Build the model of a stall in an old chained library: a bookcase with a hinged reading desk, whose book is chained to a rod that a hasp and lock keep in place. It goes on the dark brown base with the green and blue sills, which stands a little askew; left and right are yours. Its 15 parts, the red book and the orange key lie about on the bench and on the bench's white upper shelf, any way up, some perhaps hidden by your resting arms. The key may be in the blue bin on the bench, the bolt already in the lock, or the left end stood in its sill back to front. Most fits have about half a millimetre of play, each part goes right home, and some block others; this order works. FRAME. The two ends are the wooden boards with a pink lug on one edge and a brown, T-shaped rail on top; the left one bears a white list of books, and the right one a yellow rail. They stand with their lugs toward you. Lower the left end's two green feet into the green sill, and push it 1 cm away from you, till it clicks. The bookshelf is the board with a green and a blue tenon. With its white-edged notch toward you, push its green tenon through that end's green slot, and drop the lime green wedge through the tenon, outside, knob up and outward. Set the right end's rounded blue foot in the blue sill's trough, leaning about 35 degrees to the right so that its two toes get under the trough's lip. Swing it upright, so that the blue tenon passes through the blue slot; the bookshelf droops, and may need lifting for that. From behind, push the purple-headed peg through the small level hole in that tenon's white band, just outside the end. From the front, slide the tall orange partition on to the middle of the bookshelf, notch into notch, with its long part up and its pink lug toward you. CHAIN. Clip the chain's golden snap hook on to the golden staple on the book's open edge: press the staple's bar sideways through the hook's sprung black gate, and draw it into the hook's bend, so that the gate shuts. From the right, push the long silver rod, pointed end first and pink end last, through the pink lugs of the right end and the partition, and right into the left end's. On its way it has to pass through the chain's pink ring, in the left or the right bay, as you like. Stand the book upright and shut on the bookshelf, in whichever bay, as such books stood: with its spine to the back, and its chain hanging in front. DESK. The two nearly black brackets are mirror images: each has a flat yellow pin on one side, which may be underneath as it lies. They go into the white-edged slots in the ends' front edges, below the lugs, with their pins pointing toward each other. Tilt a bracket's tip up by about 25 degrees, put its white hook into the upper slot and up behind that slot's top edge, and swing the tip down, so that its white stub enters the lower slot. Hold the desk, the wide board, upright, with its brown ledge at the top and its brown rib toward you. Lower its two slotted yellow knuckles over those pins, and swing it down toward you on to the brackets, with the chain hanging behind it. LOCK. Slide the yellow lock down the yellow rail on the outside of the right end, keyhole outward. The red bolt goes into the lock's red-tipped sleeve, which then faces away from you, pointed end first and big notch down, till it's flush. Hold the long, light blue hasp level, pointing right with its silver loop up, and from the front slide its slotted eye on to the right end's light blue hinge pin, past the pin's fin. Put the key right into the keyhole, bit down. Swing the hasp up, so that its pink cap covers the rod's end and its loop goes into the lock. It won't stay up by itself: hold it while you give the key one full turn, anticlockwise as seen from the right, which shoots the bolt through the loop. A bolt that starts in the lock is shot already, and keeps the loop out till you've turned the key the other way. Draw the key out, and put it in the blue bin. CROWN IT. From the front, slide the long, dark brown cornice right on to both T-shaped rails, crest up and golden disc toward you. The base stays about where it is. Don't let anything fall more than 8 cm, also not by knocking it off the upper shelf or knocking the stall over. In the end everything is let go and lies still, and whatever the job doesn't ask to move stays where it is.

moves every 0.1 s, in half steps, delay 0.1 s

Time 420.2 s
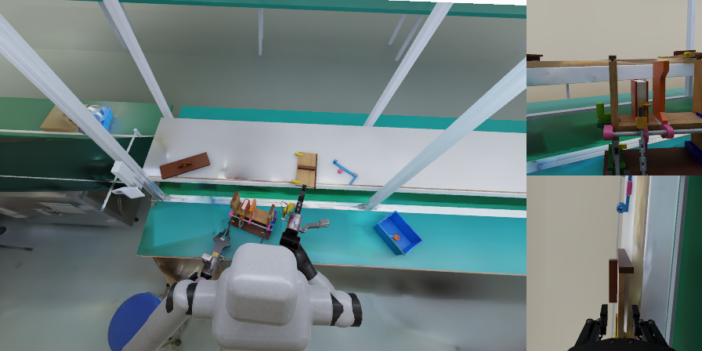C561 R550739371533499594504600500029e571755244 L455781330537498593593500463014e398731218

R506504505
R505502508
R505498508e482504498
R505498506e480504496
R506502503
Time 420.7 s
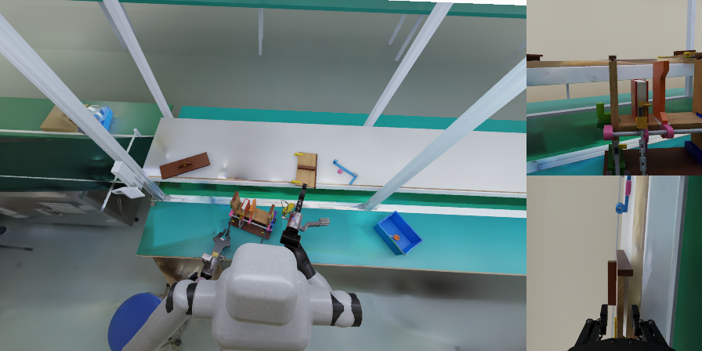C561 R551739373533499594504600500029e567755243 L455781330537498593593500463014e398731218

R505502506
R505500506
R505500506
R505500508
R505500508
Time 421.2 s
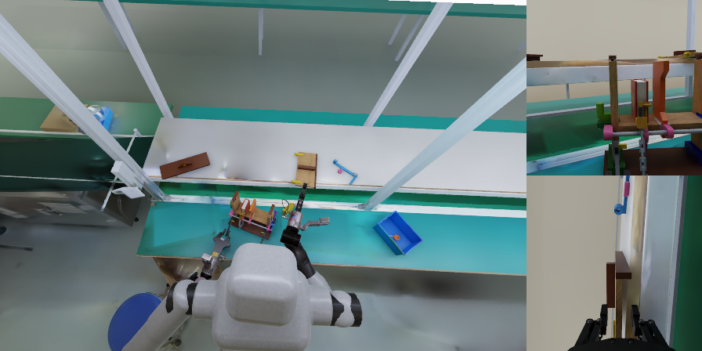C561 R552739374534499594504600499029e566756244 L455781330537498593593500463014e398731218

R505498506
R503498506
R502500504
hold
hold
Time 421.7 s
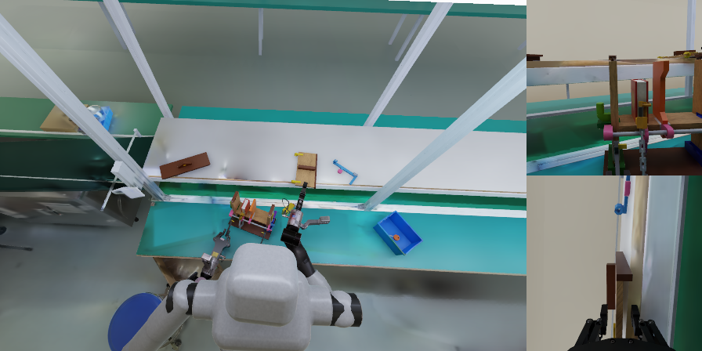C561 R552739375534499594504600499029e566756245 L455781330537498593593500463014e398731218

hold
R504500502498500500471
R503500506498500500471
R503496506500500500484
R502500504500500500493
R502500502500500500493
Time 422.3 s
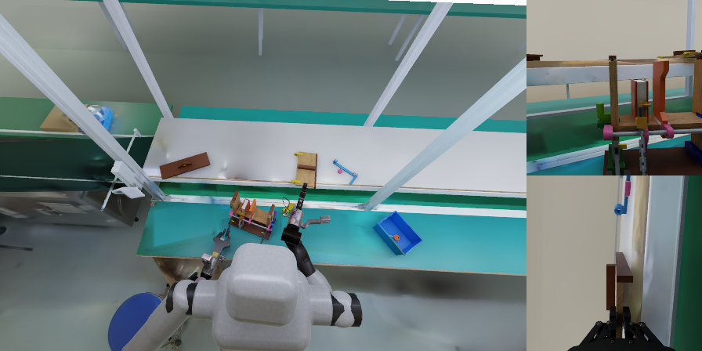C561 R553739375534500594504600499008e566756245 L455781330537498593593500463014e398731218

R502502500500500500493
hold
hold
hold
L492492501
L482484502
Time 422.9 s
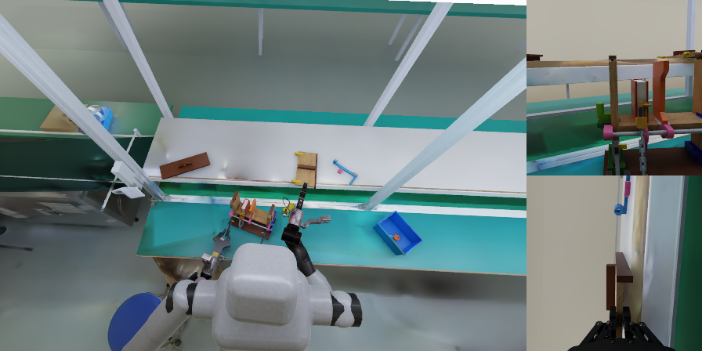C561 R553739376534500594504600499008e566756245 L455780330537498593593500463014e397730218

L478480502
L480480500
L482480500
L490488499
L498496500
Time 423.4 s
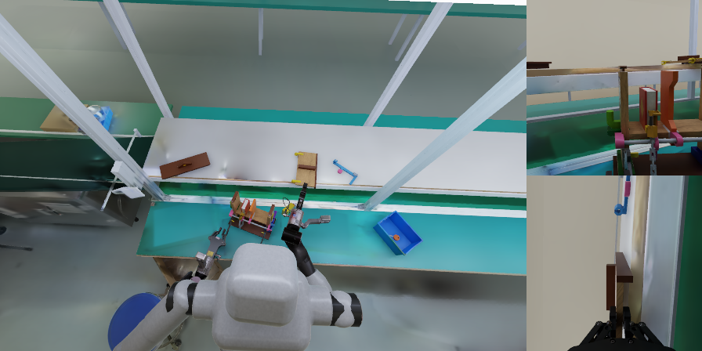C561 R553739376534500594504600499008e566756245 L450776331537498593593500463014e393726219

hold
hold
L498500502e500498500
L493504511497504506500e498498498
L484510519493506515500e498494496
L472514527490508519500e497492494
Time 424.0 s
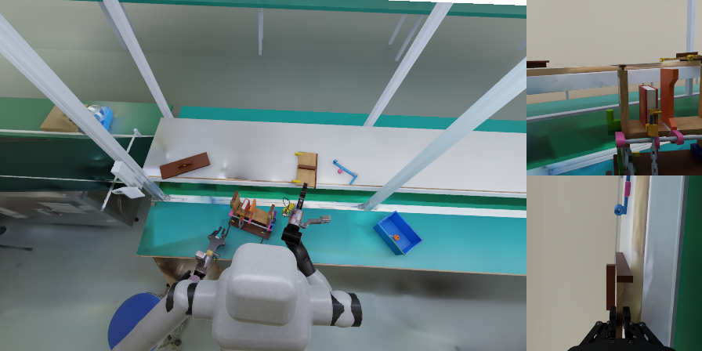C561 R553739376534500594504600499008e566756245 L449777332539501592592502461014e393725218

L462518529486512521500e497490494
L448516531482512524500e495488494
L438514525478512524500e495486492
L429506518476512522500e495486490
L423500511471512519500e495484490
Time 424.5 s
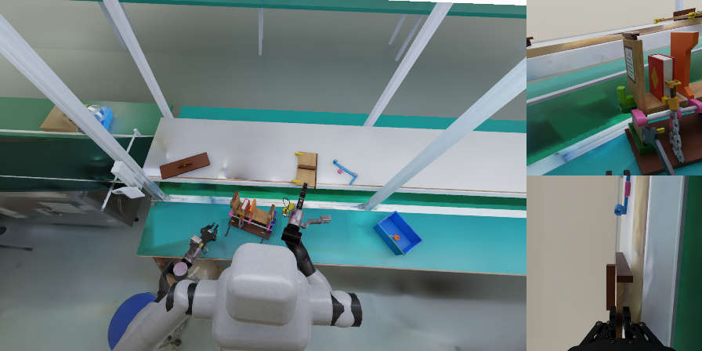C561 R553739376534500594504600499008e566756245 L438782338547526584585512449014e392723217

L422488501469510513500e495484492
L425474488469508509500e495482490
L430462478470508505500e495482490
L439452471472508500500e495484492
L451446468474506498500e495484492
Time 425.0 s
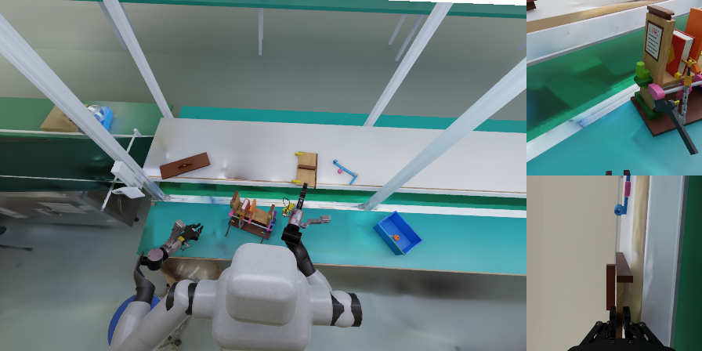C561 R553739376534500594504600499008e566756245 L420777335553553567578501438014e390719215

L461440467476504496500e495484492
L473440468479502494500e497486494
L482446473485502493500e497490494
L488460479490502495500e500492496
L493476489494500497500e500496498
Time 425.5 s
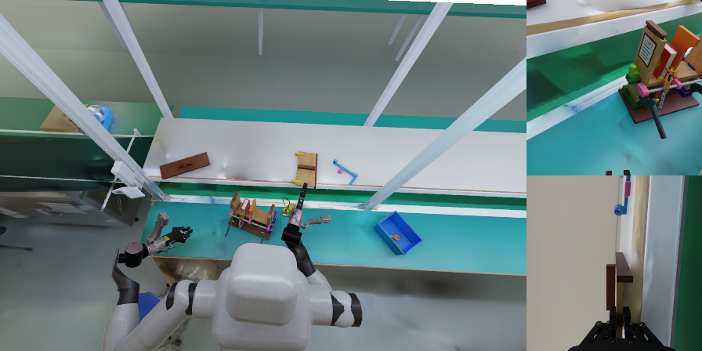C561 R553739376534500594504600499008e566756245 L413764326558561553575484436014e390715213

L498490496e500498498
hold
hold
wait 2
R498488500
R500476500
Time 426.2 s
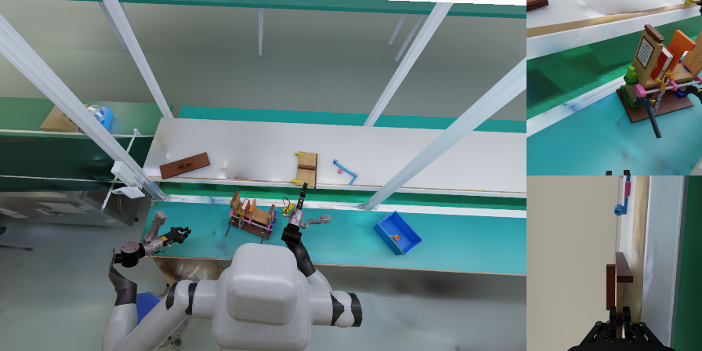C561 R553739375534500594504600499008e566756245 L412761325559562552575482436014e389715213

R498466502
R498460502
R498456502
R498470502
R506472501
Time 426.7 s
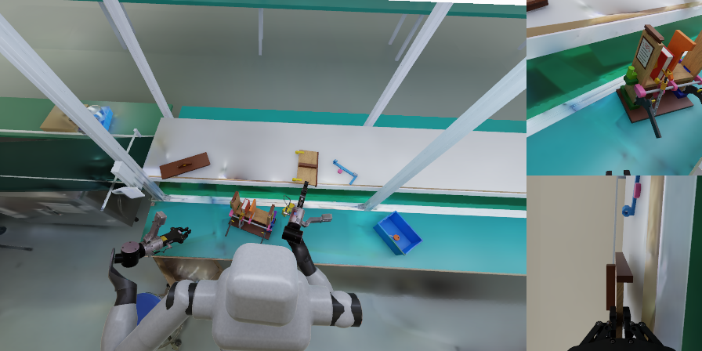C561 R553734375534501594503600497008e567756247 L412761325559562552575482436014e389715213

R516472501
R522466500
R522468500
R520468500
R514476501
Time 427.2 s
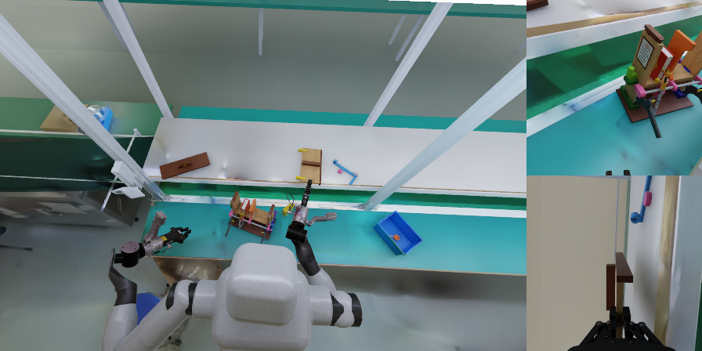C561 R557729375533501594503600498008e569755248 L412761325559562552575482436014e389715213

R504484502
R500490502
R500490502
R500490500
R500490500
R500492500
R500494500
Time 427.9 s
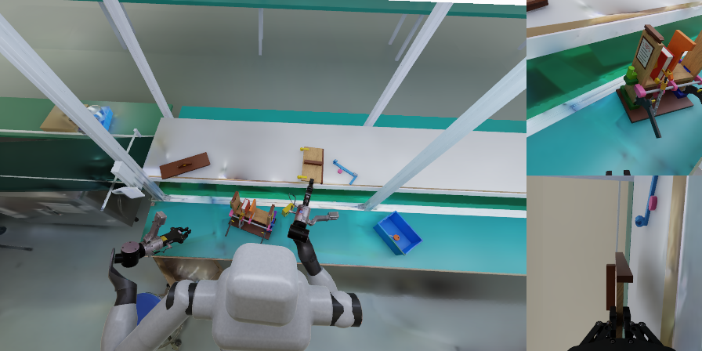C561 R558727375534500594503600498008e570755248 L412761325559562552575482436014e389715213

R500496500
hold
hold
R494488503503498494493e504498504
R478460504512492481493e523494512
R450428502525484464493e550486520
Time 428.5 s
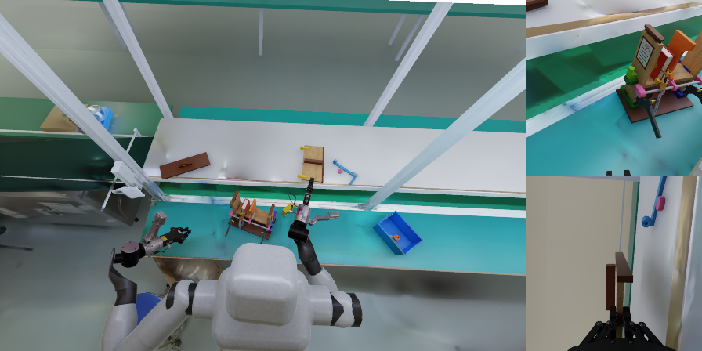C561 R557724376532496595508600502008e572754249 L412761325559562552575482436014e389715213

R419406493536474447493e571476528
R388402478542466434493e587464531
R364418456546460426493e597450534
R347452431545454420493e603436533
R348498409543450416493e603422527
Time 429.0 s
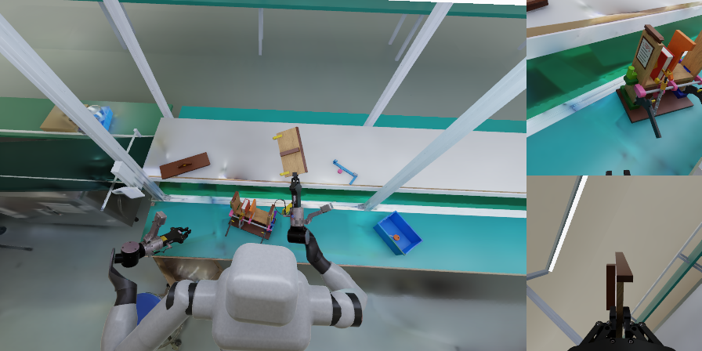C561 R530700368490453588551573545008e591745255 L412761325559562552575482436014e389715213

R364544393537448418493e598412520
R396586387529448421493e587408512
R430612386522452426493e575408504
R467620396515458436493e560414497
R494610412507466447493e546426494
